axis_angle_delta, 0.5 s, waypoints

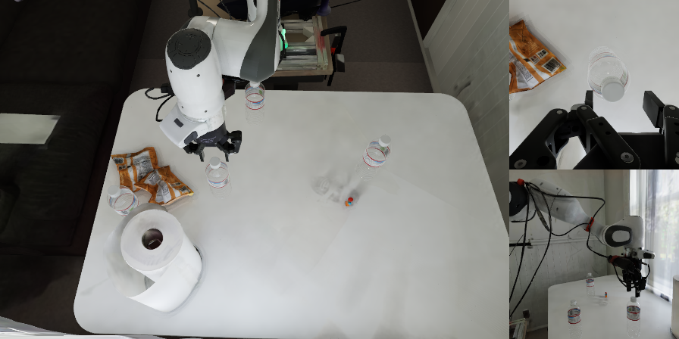R 607 -134 222, 0 0 -100, 0 100 0, 57. Camera 1000 -37 924, -45 0 -89, 1 100 0

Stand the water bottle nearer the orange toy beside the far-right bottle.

position: -0.2 -0.3 -2.8; rotation: -0.20 -0.97 -0.11 0.3; gripper: 5.7
